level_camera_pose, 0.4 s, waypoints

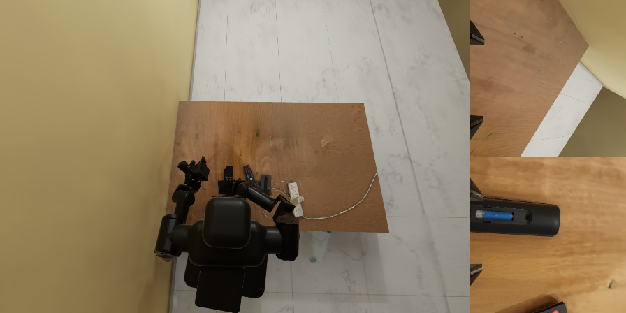R -40 1435 264, -2 94 33, 100 0 7, 62. L -245 1289 388, 1 50 87, 87 -44 24, 71. Camera 1509, 0 95 30, 100 1 0
R490859316498594533600500507062 L439822347501550587587456524071

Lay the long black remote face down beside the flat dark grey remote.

R518852318492594533597500524063 L439822347501550587587456524072
